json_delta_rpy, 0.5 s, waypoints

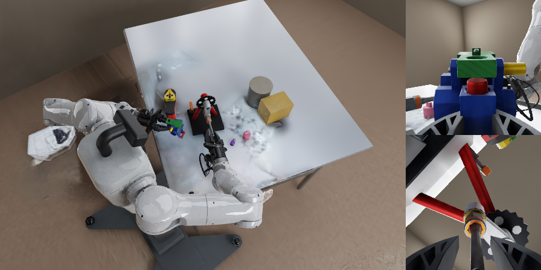R 419 56 107, 39 92 0, -66 28 70, 29. L 264 187 135, 52 -85 12, -85 -53 -4, 25. Camera -6 -449 1199, 30 41 -86, 81 -59 0

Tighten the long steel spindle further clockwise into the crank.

{"right": {"position": {"x": 4.8, "y": 14.7, "z": 0.2}, "rotation": {"roll": 0.0, "pitch": 0.1, "yaw": 0.0}, "grip": 0.33}, "left": {"position": {"x": 0.0, "y": 0.2, "z": -0.1}, "rotation": {"roll": 0.0, "pitch": 0.0, "yaw": 0.1}, "grip": 0.00}}
